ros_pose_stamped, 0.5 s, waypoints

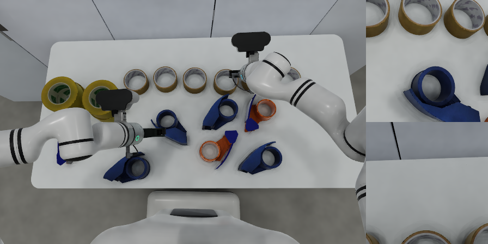R 524 -149 93, 43 -1 -90, 0 -100 1, 15. L 304 121 152, 23 -30 -93, -4 -95 30, 15. Camera 159 17 849, 24 4 -97, 1 -100 -4
right_pose: {position: {x: 0.5237, y: -0.1488, z: 0.0929}, orientation: {x: 0.976, y: 0.002, z: 0.219, w: 0.006}}
right_gripper: {position: 0.0148}
left_pose: {position: {x: 0.3042, y: 0.1214, z: 0.1520}, orientation: {x: 0.981, y: -0.004, z: 0.116, w: 0.155}}
left_gripper: {position: 0.0150}

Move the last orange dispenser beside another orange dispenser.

right_pose: {position: {x: 0.5237, y: -0.1489, z: 0.0928}, orientation: {x: 0.976, y: 0.002, z: 0.218, w: 0.006}}
right_gripper: {position: 0.0150}
left_pose: {position: {x: 0.2757, y: 0.3233, z: 0.1715}, orientation: {x: 0.996, y: 0.038, z: 0.052, w: 0.068}}
left_gripper: {position: 0.0154}
